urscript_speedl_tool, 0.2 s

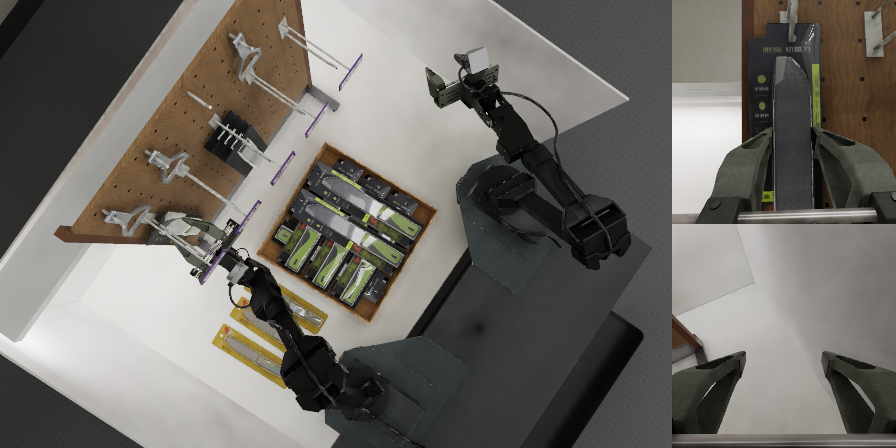R 249 1164 421, -41 56 72, 89 9 44, 69. L -318 1073 40, -71 -48 52, 59 -1 81, 37. Camera 1436, 0 100 5, 100 0 0

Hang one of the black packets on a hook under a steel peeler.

speedl(in_tool([0.000, 0.000, 0.000, 0.00, 0.00, 0.00]), a=5) # right
rq_move(0) # right
speedl(in_tool([-0.001, -0.004, 0.001, 0.00, 0.00, 0.00]), a=5) # left
rq_move(255) # left
